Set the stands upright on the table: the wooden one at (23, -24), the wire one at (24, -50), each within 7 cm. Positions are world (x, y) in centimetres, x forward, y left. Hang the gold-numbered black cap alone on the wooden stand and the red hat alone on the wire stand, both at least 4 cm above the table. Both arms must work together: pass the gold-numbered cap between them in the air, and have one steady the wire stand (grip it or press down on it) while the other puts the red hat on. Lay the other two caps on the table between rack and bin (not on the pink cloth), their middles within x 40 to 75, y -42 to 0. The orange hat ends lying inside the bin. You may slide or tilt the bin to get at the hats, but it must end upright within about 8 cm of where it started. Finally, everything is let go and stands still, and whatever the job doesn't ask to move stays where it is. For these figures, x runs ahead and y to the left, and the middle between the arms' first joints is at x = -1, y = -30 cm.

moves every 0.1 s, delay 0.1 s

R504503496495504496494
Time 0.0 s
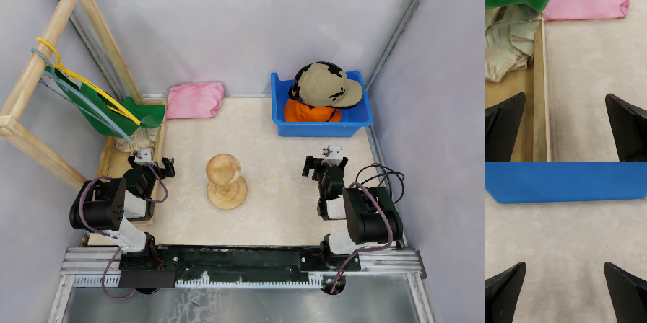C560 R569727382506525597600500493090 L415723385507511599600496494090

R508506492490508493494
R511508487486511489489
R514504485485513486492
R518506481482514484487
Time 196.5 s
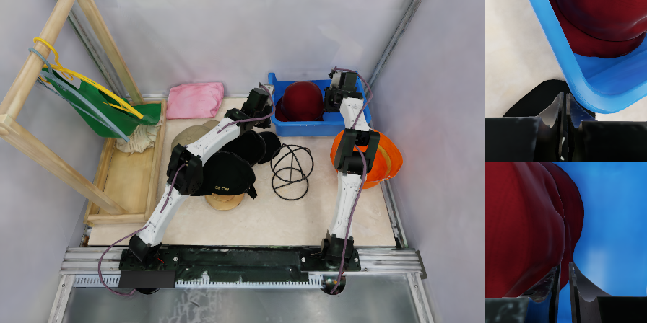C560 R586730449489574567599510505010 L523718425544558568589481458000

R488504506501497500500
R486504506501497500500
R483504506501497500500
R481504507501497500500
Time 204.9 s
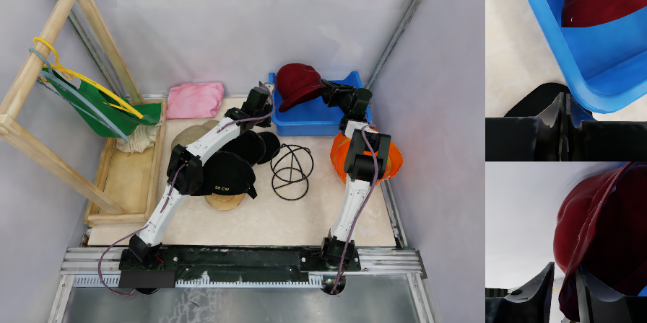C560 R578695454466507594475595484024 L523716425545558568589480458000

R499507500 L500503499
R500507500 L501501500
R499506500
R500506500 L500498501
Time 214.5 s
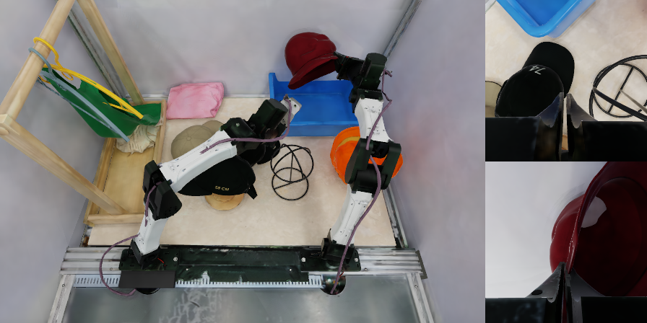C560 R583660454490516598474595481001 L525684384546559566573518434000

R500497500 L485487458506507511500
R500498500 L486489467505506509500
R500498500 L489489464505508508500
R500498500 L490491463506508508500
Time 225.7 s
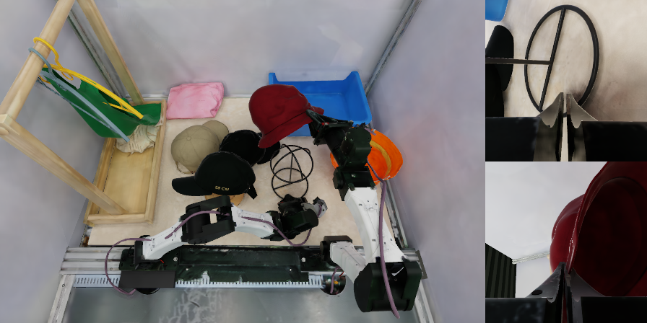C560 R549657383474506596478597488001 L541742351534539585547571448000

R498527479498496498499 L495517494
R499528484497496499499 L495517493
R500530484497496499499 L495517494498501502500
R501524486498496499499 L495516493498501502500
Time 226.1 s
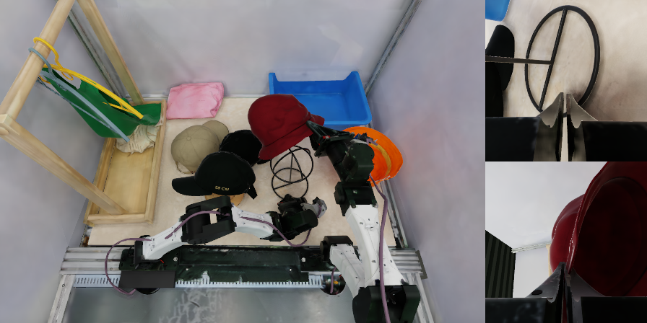C560 R549658375472503596480598491001 L541742351535538586548571449000

R499520488499496499499 L495517493498501502500
R499520491498497499499 L495517493498501502500
R498521493498497500499 L495517493498501502500
R499520494498497500499 L495517494498501502500
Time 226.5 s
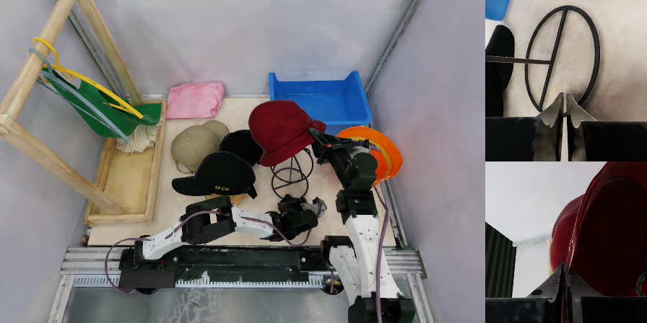C560 R549659369469500595480598494001 L541742351535538586548571449000

R500520495497497500499 L495517493498501502500
R501518496497498500499 L495517493498501502500
R500517498497498500499 L495517493498501502500
R499518501496498500499 L495517493498501502500
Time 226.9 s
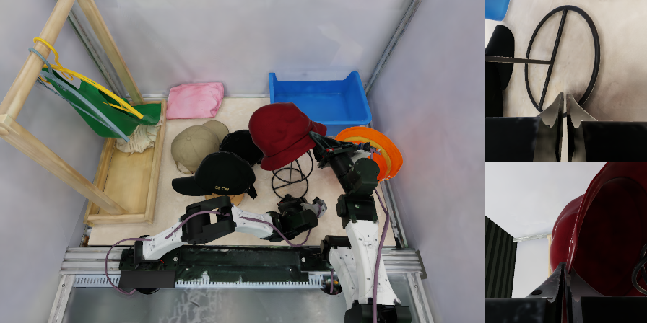C560 R550659367468498595480598496001 L541742351535538586548571449000

R499520504495499500499 L495517493498501502500
R499521505495499500499 L495517494498501502500
R500521506495499500499 L495517494498502502500
R500521506495499500499 L495517493498502502500
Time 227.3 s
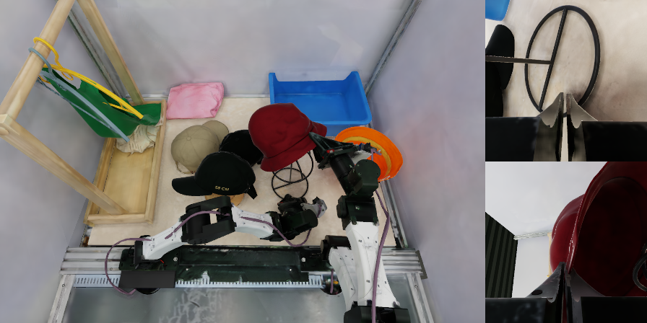C560 R549659366467497594481598496001 L541742351534538586548571449000

R500516505496500500499 L495517493498502502500
R500509503 L495517494498502503500
R500503501 L495517493498502503500
L495517493498502503500
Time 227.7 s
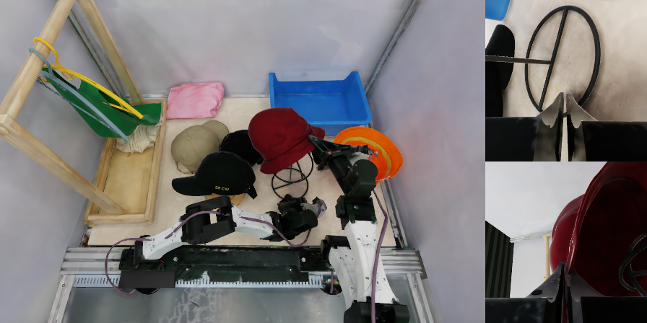C560 R549664367467501594480598492001 L541742351535538586549571449000

L495517494498502503500
L495517493498502503500
L495517493498502503500
L495517493498502503500
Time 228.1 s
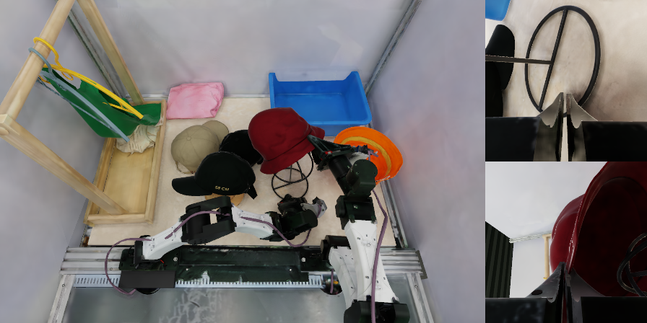C560 R549664367467501594480598492001 L541742351535538586549571449000

L495517493498502503500
L498505497498502503500
L499494500498502503500
L499494499498502503500
L500494499498502502500
L499494496
L498494493
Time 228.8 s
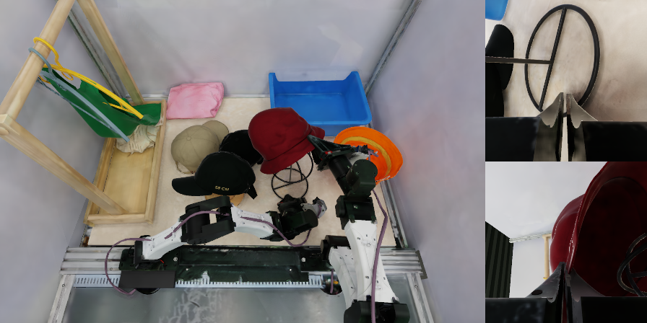C560 R549664367467501594481598492001 L541742351534540585547571448000

L499497494
L499501494
L498505495
L497507494
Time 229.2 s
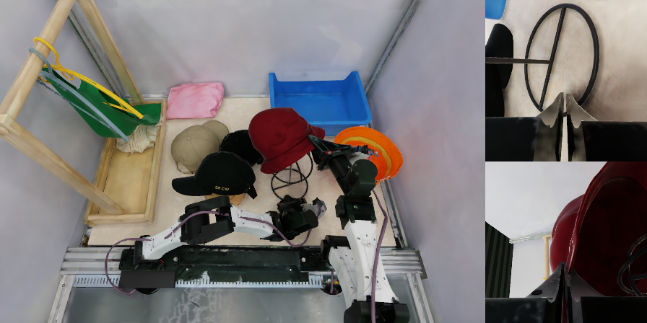C560 R549664367467501594481598492001 L541742350534541585546572447000

L496509494
L495512493
L494515493
L493518492
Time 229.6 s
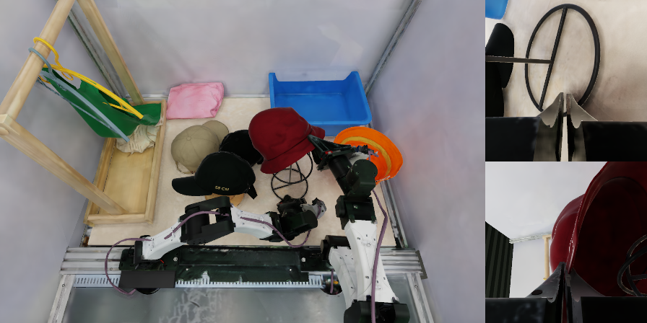C560 R550664367467501594481598492001 L541742350534539585547571448000

L494517492
L494518492498502502500
L494518492497502503500
L494518492497502503500
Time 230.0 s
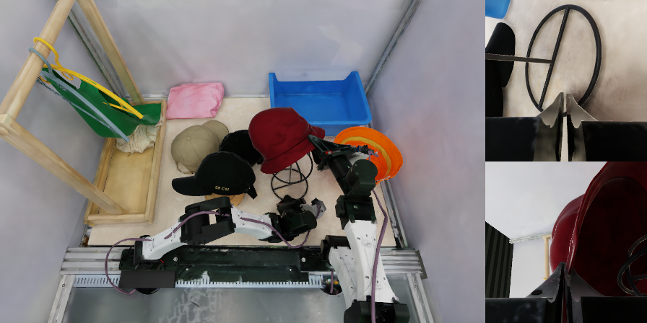C560 R550664367467501594481598492001 L541741350535537586549571449000

L494518492497502503500
L494518492497502503500
L494518492497502503500
L494518492497502503500
L494518492497502503500
L494518492497502503500
L494518492497502503500
L494518492497502503500
L494518492497502503500
L500500500500500500500
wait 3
L499504499
L498506498
L497509498
L496512498
L495515497
L495515497
L495515497
L495515497
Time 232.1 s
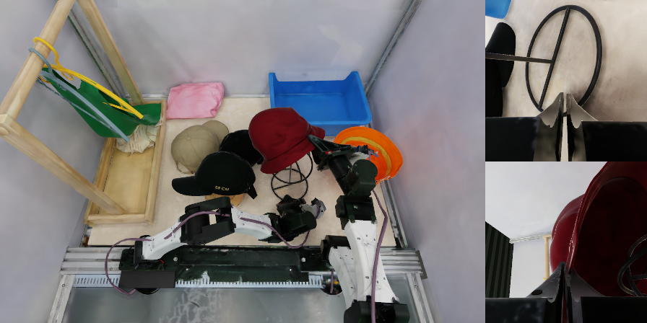C560 R550664367467501594481598493001 L541741350535537586550571450000

L495515497
L495515497
L495515497
L495515497
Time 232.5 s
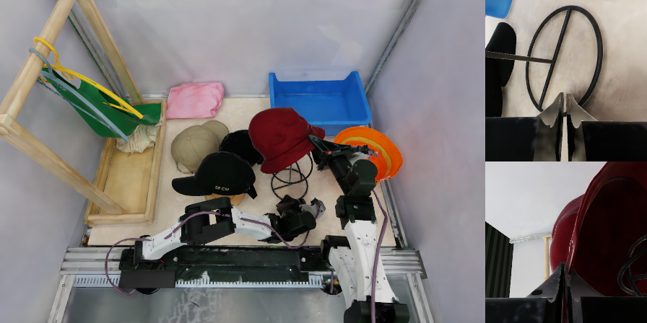C560 R550664367467501594481598493001 L540741350535536587551570451000

L495515497499501503500
L495515497499501503500
L495515497499501503500
L495515497499501503500
L495515497499501503500
L495515497499501503500
L496515497499501503500
R504512495496500499499 L496515497499501503500
R508523491493500498499 L495515497499501503500
R512533486491500497499 L495515497499501503500
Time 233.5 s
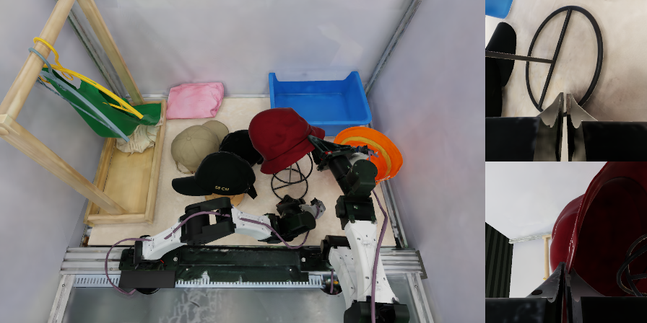C560 R550665367467502594481598492001 L540741350535535587551570451000

R514539485489499497499 L495515497499501503500
R512538484490498497499 L495515497499501503500
R509534484491496498499 L495515497499501503500
R503524487494496498499 L495515497499501503500
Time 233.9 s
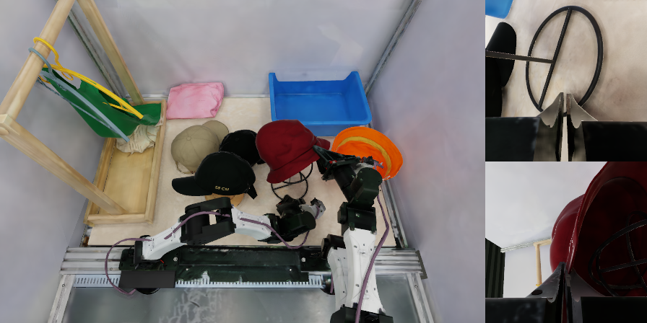C560 R555674363471510595483597485001 L540741350535535587552570451000

R502519488496495499499 L496515497499501503500
R502515489497496499499 L495515497498501503500
R504515489498496500499 L495515497498501503500
R504512492498497500499 L495515497498501503500
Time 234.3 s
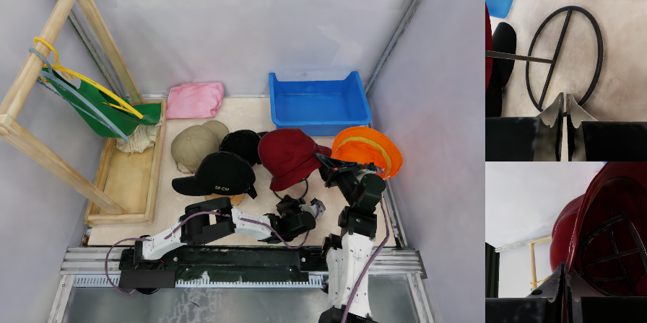C560 R557678359470512594484597482001 L540741350535535587552570451000

R501510492498496500499 L495515497498501503500
R501509493498497500499 L496515497498501503500
R503509492 L495515497498501503500
R503510492 L495515497498501503500
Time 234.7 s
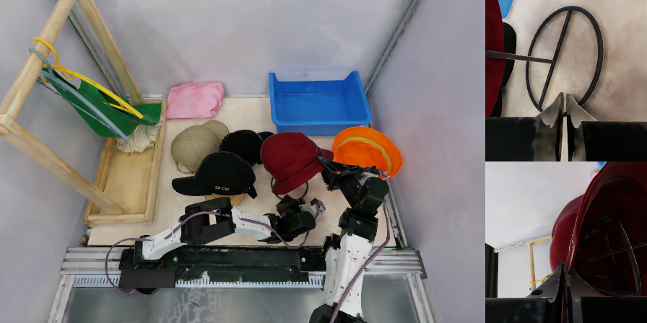C560 R559680357469513594484597481001 L540741350535535587552570451000

R504511492 L495515497498501504500
R502510494 L495515497498501504500
R501508496 L495515497498501504500
R500506498 L495515497498501504500
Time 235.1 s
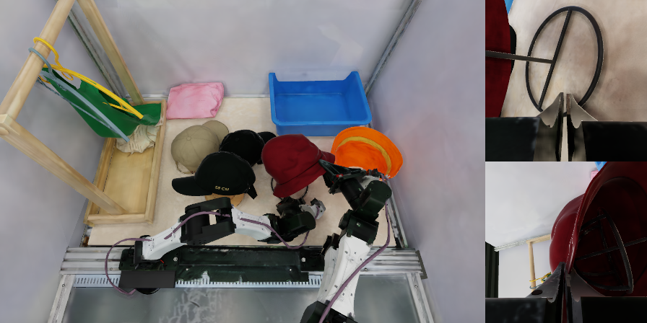C560 R560681356468513594484597481001 L541741350535535587552570451000

R500506499 L495515497498501504500
R500506499 L495515497498501504500
R500506499 L495515497498501504500
R501506499 L495515497498501504500
R501506499 L495515497498501504500
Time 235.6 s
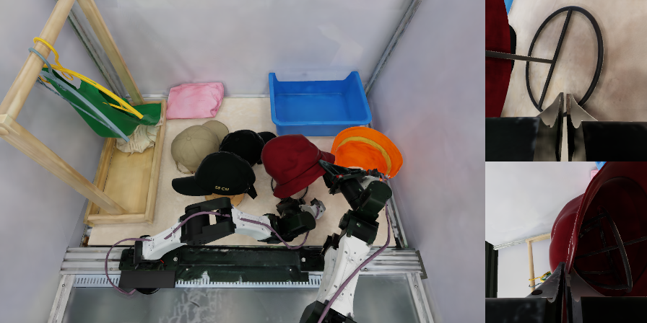C560 R560681355467513594485597482001 L541741350535535587552570451000

R501506500 L495515497498501504500
R500506500 L495515497498501504500
R500505501 L495515497498501504500
R500505501 L495515497498501504500
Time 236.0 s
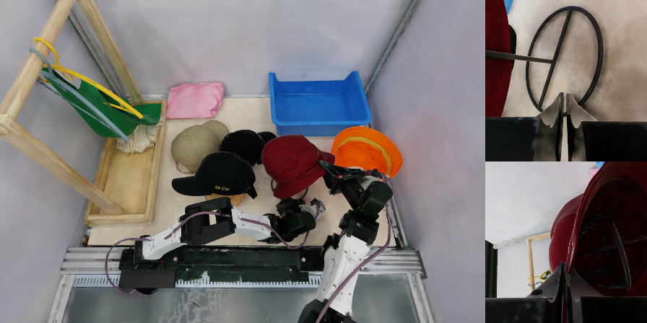C560 R560682355467513593485597482001 L541741350535535587552570451000

R500504501 L495515497498501504500
R501502500 L495515497498501504500
L495515497498501504500
L495515497498501504500
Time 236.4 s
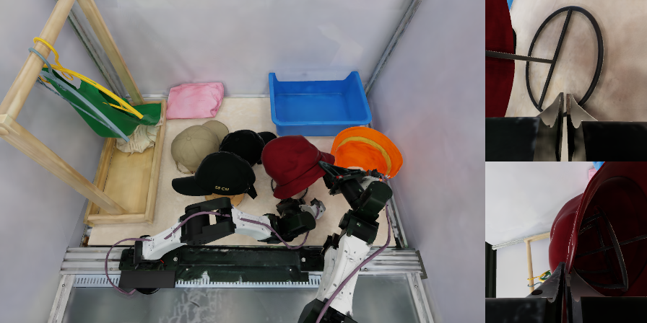C560 R560683355467514593485597481001 L541741350535535587552570451000

L495515497498501504500
L495515497498501504500
R500500500500500500514 L495515497498501504500
R500500500500500500508 L495515497498501504500
R500499500501500500507 L495515497498501504500
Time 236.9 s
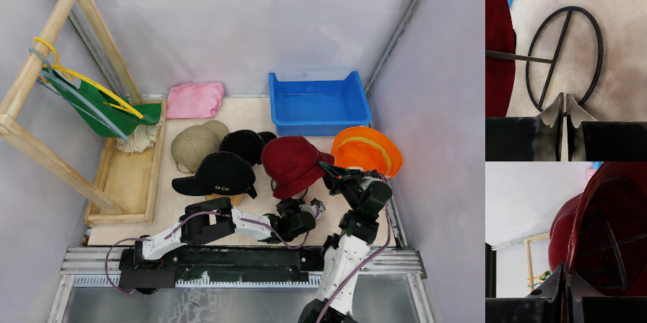C560 R560683355467515593484596479007 L541741350535535587552570451000

R500496501 L495515497498501504500
R501494501503500499500 L495515497498501504500
R500493501503500499500 L495515497498501504500
R501492501503500499500 L495515497498501504500
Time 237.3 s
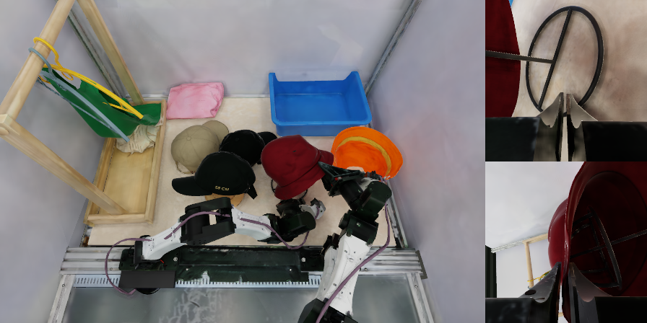C560 R559685355466516593484596477009 L541741350535535587552570451000

R501497498506498492506 L495515497498501504500
R502502496508497486506 L495515497498501504500
R502507493509495480512 L495515497498501504500
R500512491509492477508 L495515497498501504500
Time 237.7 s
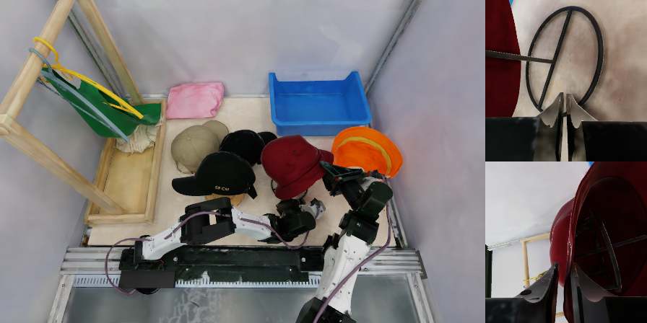C560 R561684355468515594489598481015 L541741350535535587552570451000

R498516490508489480508 L495515497498501504500
R498521490506487485500 L495515497498501504500
R497526491504486491500 L495515497498501504500
R497527491502485494500 L495515497498501504500
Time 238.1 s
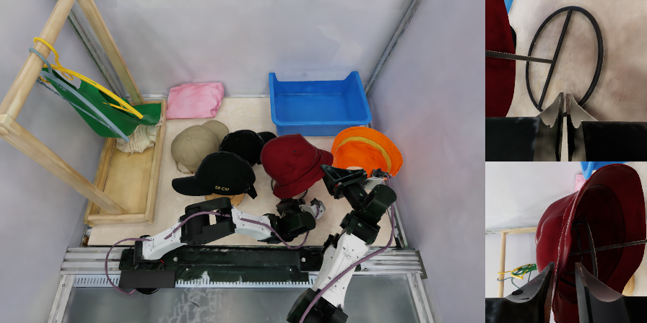C560 R562689353465514593507599487024 L541741350535535587552570451000

R496525491503484496500 L495515497498501504500
R497523491503484497500 L495515497498501504500
R497522491504484497500 L495515497498501504500
R497522490504484497500 L495515497498501504500
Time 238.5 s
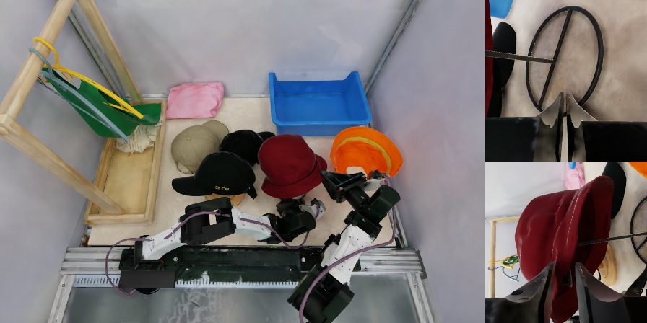C560 R564698352456516588509599487024 L541741350535535587552570451000

R503513486507492494505 L495515497498501504500
R508505483508498492505 L495515497498501504500
R510497481509503492500 L495515497498501504500
R503496484506501495500 L495515497498501504500
